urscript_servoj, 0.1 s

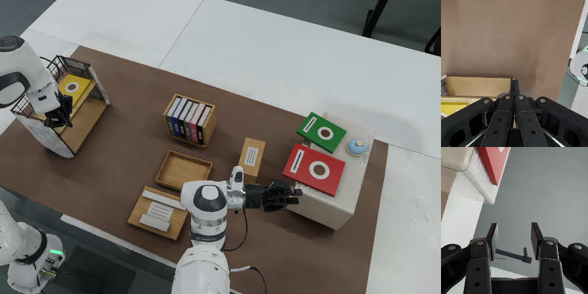R joints -7 -23 40 -149 -69 96 25, 421 -420 273, 40 -91 -11, 27 1 96, 41. L joints -30 -35 13 -128 6 95 69, 369 355 307, 0 0 -100, -100 -8 0, 0. Camera 5 -341 1189, 46 19 -87, 38 -93 0
servoj([-0.1168, -0.4026, 0.7009, -2.5995, -1.1989, 1.6706, 0.4278]) # right
rq_move(137) # right
servoj([-0.5292, -0.6151, 0.2219, -2.2376, 0.1129, 1.6500, 1.2019]) # left
rq_move(255) # left

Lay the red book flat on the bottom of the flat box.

servoj([-0.1186, -0.3670, 0.7544, -2.6855, -1.4493, 1.8248, 0.7413]) # right
rq_move(136) # right
rq_move(254) # left
